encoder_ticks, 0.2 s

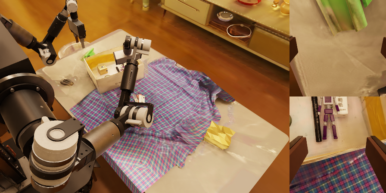R joints 156 -106 -119 -55 34 89 -27, 580 61 169, 28 44 -85, 92 -39 10, 50. L joints -120 -89 103 -109 -14 139 -21, 480 461 132, -4 -2 -100, 0 -100 2, 74. Camera 12 -788 1014, 42 52 -75, 77 -63 0
3826,839,689,1419,2433,3058,1737,50,685,1037,3222,807,1892,3629,1811,74

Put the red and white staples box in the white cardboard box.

3783,905,728,1331,2461,3137,1769,49,685,1037,3222,807,1892,3629,1811,74
